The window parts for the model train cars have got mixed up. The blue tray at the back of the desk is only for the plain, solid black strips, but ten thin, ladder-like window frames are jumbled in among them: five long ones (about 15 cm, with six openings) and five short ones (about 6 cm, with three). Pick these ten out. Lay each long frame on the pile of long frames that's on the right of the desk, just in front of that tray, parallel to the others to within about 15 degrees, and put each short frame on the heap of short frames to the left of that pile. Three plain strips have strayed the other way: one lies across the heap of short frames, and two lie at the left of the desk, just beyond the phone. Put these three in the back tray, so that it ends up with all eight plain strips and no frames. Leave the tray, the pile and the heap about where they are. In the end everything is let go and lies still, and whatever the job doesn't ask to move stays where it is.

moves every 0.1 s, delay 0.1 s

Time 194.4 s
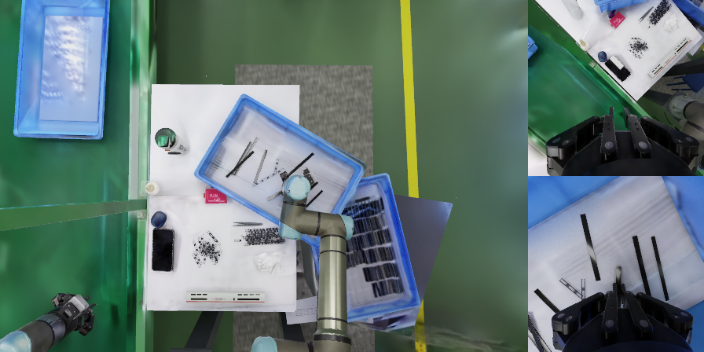C588 R524824252500600500548500412010 L370747167499600500569500428023

R500503499
R500502499
R500502499
R500502499
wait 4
R500500500500499500514
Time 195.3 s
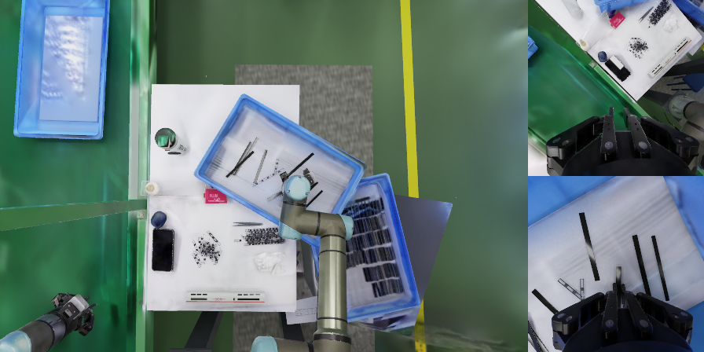C588 R524824252500600500548500412010 L370747167499600500569500428023

R500500500500499500513
R500492500500500500513
R500484501
R498474505500515500500
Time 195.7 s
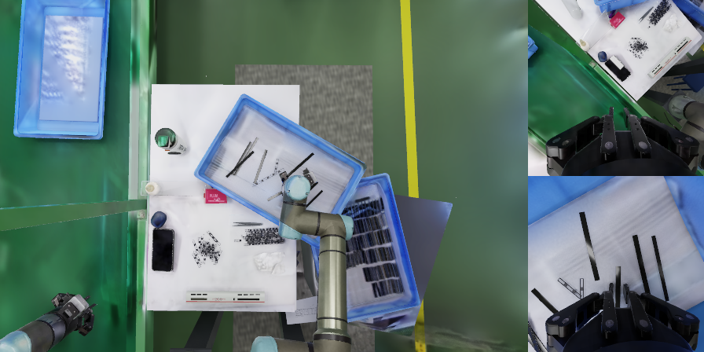C588 R524824251500600499548500412023 L370747167499600500569500428023

R496470511501529499500
R493474518501546499500
R491479522501552500500
R490487525500558500500
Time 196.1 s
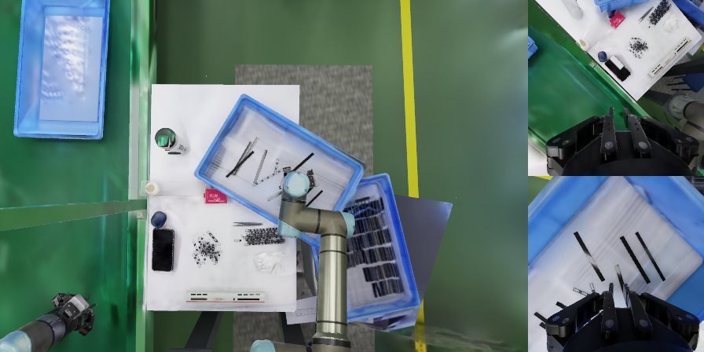C588 R523815255500600500511500401023 L370747167499600500569500428023

R489492524500558500500
R489496524500558500500
R489498523501558500500
R489500524500559500500
